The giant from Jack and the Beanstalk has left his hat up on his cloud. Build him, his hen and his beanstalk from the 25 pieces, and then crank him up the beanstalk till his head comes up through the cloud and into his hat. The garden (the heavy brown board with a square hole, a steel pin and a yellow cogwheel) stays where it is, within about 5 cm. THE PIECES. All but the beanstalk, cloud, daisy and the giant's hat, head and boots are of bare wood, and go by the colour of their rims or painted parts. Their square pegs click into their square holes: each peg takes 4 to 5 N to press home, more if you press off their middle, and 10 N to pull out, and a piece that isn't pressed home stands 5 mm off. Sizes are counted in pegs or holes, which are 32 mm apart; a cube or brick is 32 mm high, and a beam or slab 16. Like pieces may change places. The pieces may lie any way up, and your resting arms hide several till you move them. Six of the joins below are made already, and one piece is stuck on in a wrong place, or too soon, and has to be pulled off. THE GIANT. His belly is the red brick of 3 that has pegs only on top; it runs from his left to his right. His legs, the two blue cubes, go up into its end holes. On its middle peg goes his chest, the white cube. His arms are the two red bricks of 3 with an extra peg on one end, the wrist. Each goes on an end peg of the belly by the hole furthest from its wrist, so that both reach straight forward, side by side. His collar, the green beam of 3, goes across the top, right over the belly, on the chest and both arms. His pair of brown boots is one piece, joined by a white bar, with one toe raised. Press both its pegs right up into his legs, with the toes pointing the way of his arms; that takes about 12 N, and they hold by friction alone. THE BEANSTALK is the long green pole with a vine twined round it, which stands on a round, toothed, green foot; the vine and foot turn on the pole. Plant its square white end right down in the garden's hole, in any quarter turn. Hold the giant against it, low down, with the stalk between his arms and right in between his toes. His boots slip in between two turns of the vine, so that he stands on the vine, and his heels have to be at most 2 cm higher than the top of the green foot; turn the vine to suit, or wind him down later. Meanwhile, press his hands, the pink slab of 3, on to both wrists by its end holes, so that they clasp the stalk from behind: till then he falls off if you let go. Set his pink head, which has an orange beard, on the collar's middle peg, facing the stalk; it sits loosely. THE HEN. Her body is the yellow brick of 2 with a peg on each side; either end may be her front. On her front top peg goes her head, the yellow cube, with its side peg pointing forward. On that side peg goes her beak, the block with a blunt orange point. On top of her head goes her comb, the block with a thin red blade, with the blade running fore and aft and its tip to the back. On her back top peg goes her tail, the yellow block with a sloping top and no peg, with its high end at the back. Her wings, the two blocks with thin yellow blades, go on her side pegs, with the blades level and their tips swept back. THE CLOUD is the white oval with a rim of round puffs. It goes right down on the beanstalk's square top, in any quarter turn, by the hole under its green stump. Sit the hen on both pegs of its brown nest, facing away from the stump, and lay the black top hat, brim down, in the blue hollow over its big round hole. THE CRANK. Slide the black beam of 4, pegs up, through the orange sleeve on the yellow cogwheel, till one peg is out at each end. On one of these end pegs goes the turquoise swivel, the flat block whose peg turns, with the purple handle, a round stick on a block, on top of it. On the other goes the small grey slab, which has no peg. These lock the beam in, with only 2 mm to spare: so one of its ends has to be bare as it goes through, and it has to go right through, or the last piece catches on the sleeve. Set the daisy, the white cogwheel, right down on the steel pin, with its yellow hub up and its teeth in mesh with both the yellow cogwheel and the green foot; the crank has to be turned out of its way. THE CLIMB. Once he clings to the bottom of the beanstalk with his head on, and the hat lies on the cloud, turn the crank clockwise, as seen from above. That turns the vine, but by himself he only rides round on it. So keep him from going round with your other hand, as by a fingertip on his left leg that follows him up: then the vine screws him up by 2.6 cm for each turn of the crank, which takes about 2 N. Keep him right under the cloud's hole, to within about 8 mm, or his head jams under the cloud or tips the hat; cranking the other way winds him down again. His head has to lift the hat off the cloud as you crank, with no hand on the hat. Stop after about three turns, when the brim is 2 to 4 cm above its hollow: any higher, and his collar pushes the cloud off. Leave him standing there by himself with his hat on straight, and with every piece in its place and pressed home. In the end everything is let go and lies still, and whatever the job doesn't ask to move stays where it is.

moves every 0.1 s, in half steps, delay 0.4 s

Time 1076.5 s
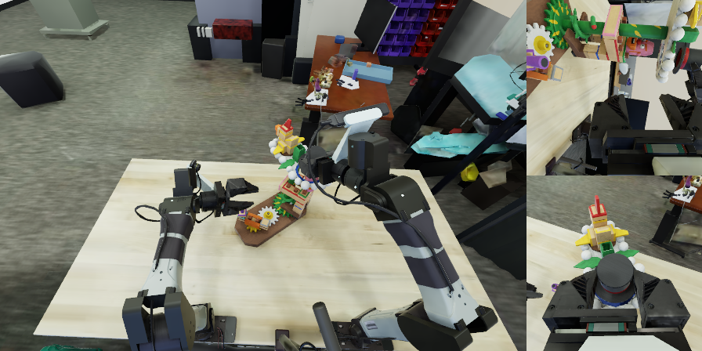C551 R539618363473546585594496532058 L496647346591526532525403507057

R501512496499502502490
R502510494
R502502494
R502496494
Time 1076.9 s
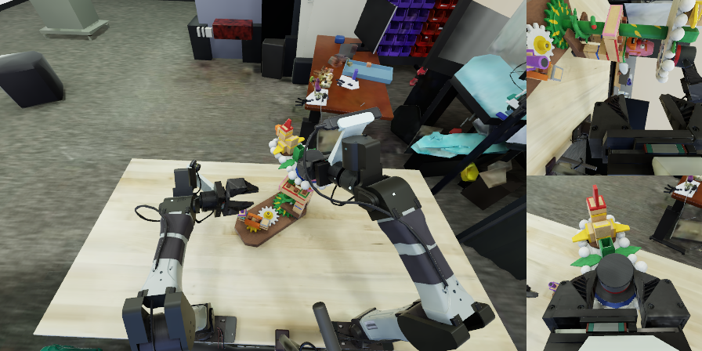C551 R539623364474548584594495532058 L496647346591526532525403507057

R502494492
R502494492
R502496494
R502496494
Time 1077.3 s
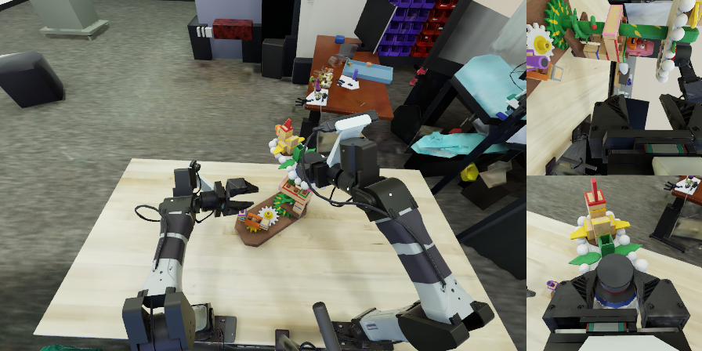C551 R539625365474549583595495532058 L496647346591526532525403507057

R502496494
R502498494
R502498494
R502498494
R502498494
R500498494
R500496494
R501496496
hold
